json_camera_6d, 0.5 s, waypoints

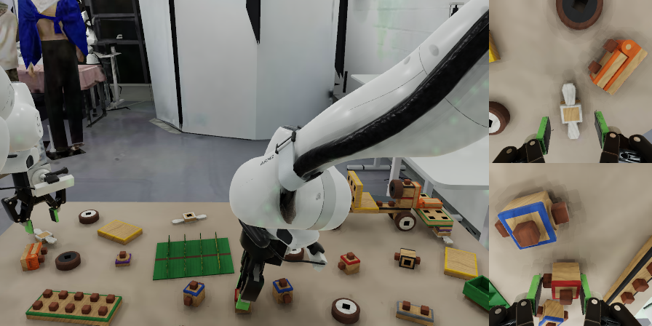R -3 255 729, -26 90 35, 1 37 -93, 42. L -496 151 926, 1 93 36, -56 30 -77, 55. Camera 528, 0 -93 -36
{"right": {"position": [-0.003, 0.255, 0.729], "rotation": [0.967, 0.235, 0.101, 0.007, 0.367, -0.930], "gripper": 0.042}, "left": {"position": [-0.496, 0.151, 0.926], "rotation": [0.825, 0.192, -0.531, -0.565, 0.304, -0.767], "gripper": 0.055}}

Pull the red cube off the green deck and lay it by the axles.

{"right": {"position": [-0.004, 0.255, 0.729], "rotation": [0.966, 0.237, 0.102, 0.008, 0.368, -0.930], "gripper": 0.003}, "left": {"position": [-0.501, 0.150, 0.934], "rotation": [0.814, 0.208, -0.542, -0.580, 0.286, -0.763], "gripper": 0.055}}
